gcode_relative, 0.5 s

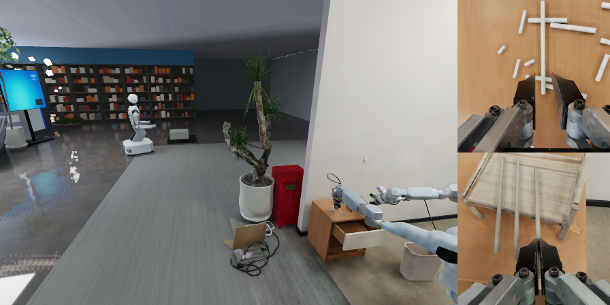R 702 -7 444, 61 5 -79, 7 -100 0, 3. L 794 225 411, 43 -31 -85, -87 12 -48, 16. Camera -629 1500 1481, 93 -20 -32, -22 -98 0

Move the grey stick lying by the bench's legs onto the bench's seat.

T1 G91 G1 X0.0 Y-0.1 Z0.0 A0.0 B0.0 C0.0 S0.0
T2 G91 G1 X0.2 Y-0.4 Z0.1 A0.0 B0.0 C0.0 S16.3
